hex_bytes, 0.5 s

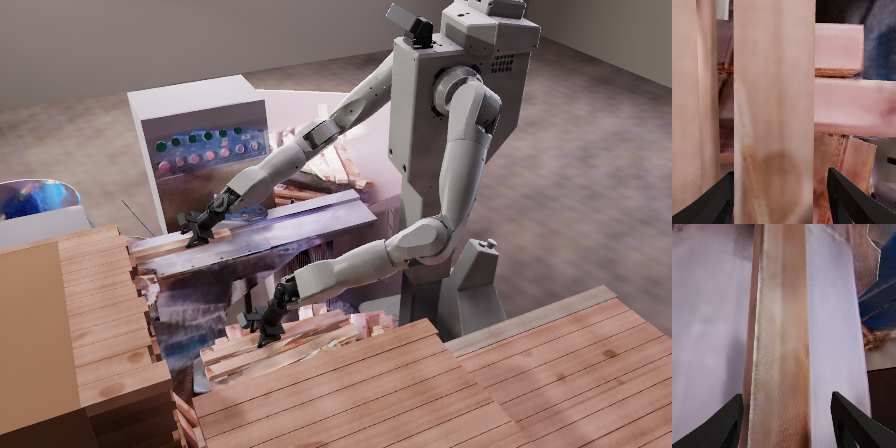R -515 1205 1668, -73 68 -1, -39 -41 82, 54. L -241 1317 1310, -50 86 1, -42 -26 87, 55. Base. Head 3 58. Camera 1240, 0 56 83, 100 0 0

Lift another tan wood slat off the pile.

90890355E7A68438473E88097F87F080D80480BFFF800800805800800
